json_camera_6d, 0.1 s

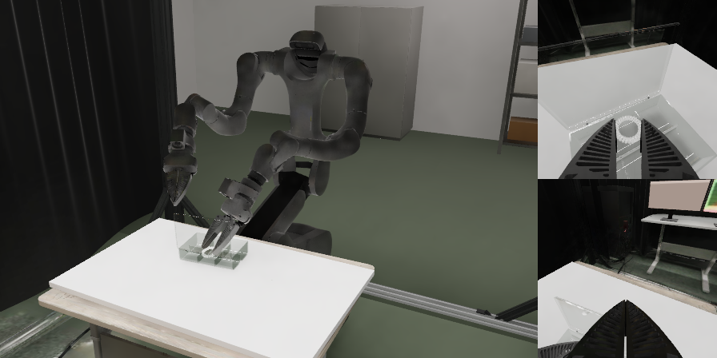R -271 62 1570, 0 79 -61, -100 0 0, 0. L -175 207 1644, -53 82 -23, -68 -25 69, 41. Camera 809, 0 -94 -34
{"right": {"position": [-0.271, 0.062, 1.570], "rotation": [0.001, -0.615, -0.789, -1.000, -0.001, 0.000], "gripper": 0.000}, "left": {"position": [-0.175, 0.207, 1.644], "rotation": [-0.505, -0.519, -0.690, -0.681, -0.251, 0.688], "gripper": 0.041}}

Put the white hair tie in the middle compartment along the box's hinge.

{"right": {"position": [-0.271, 0.062, 1.570], "rotation": [0.001, -0.615, -0.789, -1.000, -0.002, 0.000], "gripper": 0.000}, "left": {"position": [-0.176, 0.212, 1.645], "rotation": [-0.506, -0.519, -0.689, -0.680, -0.252, 0.689], "gripper": 0.034}}
